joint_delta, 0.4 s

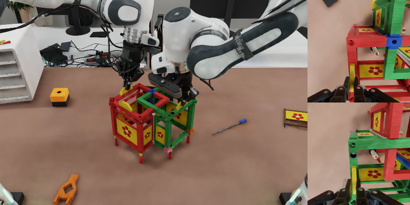R joints 73 -7 -9 -131 -20 124 -62, 272 -109 262, 24 -12 -96, 67 74 7, 9. L joints -22 21 -33 -96 10 98 -14, 367 96 263, -18 18 -97, -67 -74 -1, 8. Camera -502 0 817, 81 -1 -59, 0 -100 1

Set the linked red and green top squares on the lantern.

R500510500499500507503492 L496516504507502497500493
